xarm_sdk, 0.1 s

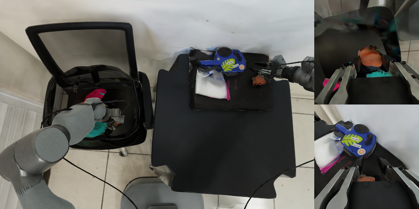R 716 -406 71, 50 48 -72, 69 -72 0, 42. L 463 279 -162, -5 -13 -99, -100 5 5, 51. Camera 345 87 894, 21 -3 -98, 1 -100 3
right.set_servo_cartesian([715.7, -406.2, 70.9, -179.9, -43.6, 43.8])
right.set_gripper_position(355)
left.set_servo_cartesian([462.7, 279.2, -162.0, 177.2, -7.5, -92.2])
left.set_gripper_position(430)

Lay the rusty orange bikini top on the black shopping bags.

right.set_servo_cartesian([720.2, -403.5, 72.2, -180.3, -43.2, 44.5])
right.set_gripper_position(298)
left.set_servo_cartesian([463.2, 278.2, -157.2, 177.1, -7.6, -92.3])
left.set_gripper_position(396)
